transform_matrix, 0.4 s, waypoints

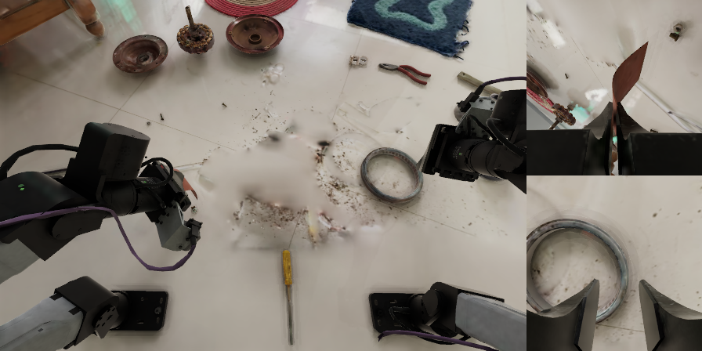R 300 -373 70, 57 -12 -81, -20 -98 0, 41. L 250 189 103, 38 -37 -85, -53 66 -53, 3. Camera 54 8 551, 41 1 -91, 1 -100 0
right matrix: 0.794 -0.204 0.572 0.300 -0.165 -0.979 -0.120 -0.373 0.585 0.001 -0.811 0.070; gripper: 0.041
left matrix: -0.758 -0.529 0.381 0.250 -0.650 0.665 -0.368 0.189 -0.059 -0.527 -0.848 0.103; gripper: 0.003

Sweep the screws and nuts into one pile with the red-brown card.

right matrix: 0.795 -0.204 0.571 0.300 -0.165 -0.979 -0.120 -0.373 0.583 0.001 -0.812 0.070; gripper: 0.040
left matrix: -0.660 -0.615 0.432 0.310 -0.749 0.580 -0.321 0.213 -0.053 -0.535 -0.843 0.117; gripper: 0.000
